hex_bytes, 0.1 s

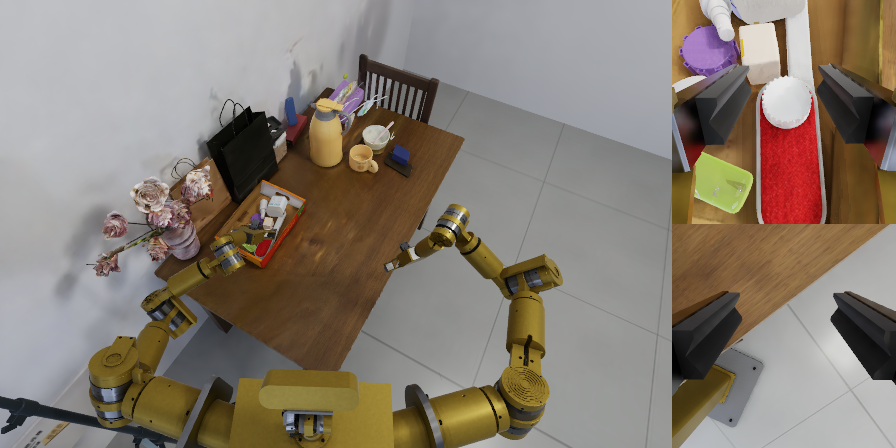R 224 1199 613, -17 95 26, 92 6 39, 64. L -263 1268 809, 20 76 62, 95 0 -31, 49. Camera 1334, 1 83 55, 100 -1 0

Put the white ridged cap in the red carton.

8008008008008008004B385A7F9792800800800724
